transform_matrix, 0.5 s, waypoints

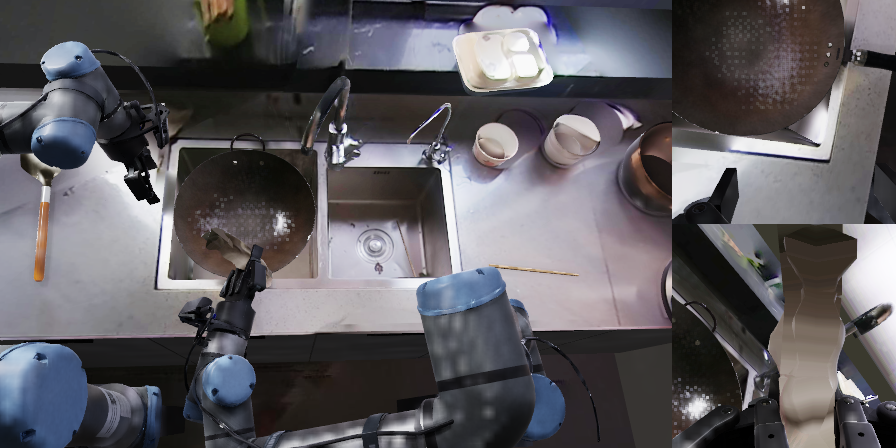R 308 80 428, 97 -22 -12, -3 -58 82, 29. L 447 279 449, -23 -20 -95, -94 -20 27, 88. Camera 0 0 1396, 36 -9 -93, -4 -100 8
right matrix: 0.251 -0.030 0.967 0.308 0.785 -0.579 -0.222 0.080 0.566 0.815 -0.122 0.428; gripper: 0.029
left matrix: 0.245 -0.943 -0.227 0.447 -0.958 -0.201 -0.203 0.279 0.145 0.267 -0.953 0.449; gripper: 0.088

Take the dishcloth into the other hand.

right matrix: 0.251 -0.029 0.968 0.308 0.785 -0.578 -0.221 0.080 0.566 0.815 -0.122 0.428; gripper: 0.000
left matrix: -0.319 -0.871 -0.373 0.344 -0.883 0.416 -0.216 0.161 0.344 0.260 -0.902 0.514
